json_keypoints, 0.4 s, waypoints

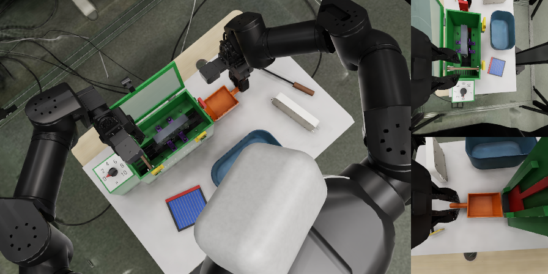R 379 -306 30, -21 6 -98, 97 -7 -21, 18. L 412 85 204, -25 1 -97, 5 100 0, 32. Camera 153 42 1222, 14 -12 -98, -66 -75 0
{"right": {"points": [404.6, -313.7, 147.0, 361.0, -304.8, 34.0, 397.9, -307.5, 25.9]}, "left": {"points": [442.5, 83.5, 320.6, 413.6, 111.3, 204.5, 410.8, 59.2, 204.4]}}

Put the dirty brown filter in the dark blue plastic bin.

{"right": {"points": [406.2, -298.2, 147.9, 370.9, -290.0, 33.0, 391.6, -291.6, 28.5]}, "left": {"points": [442.6, 83.4, 320.8, 413.8, 111.1, 204.7, 411.0, 59.4, 204.6]}}
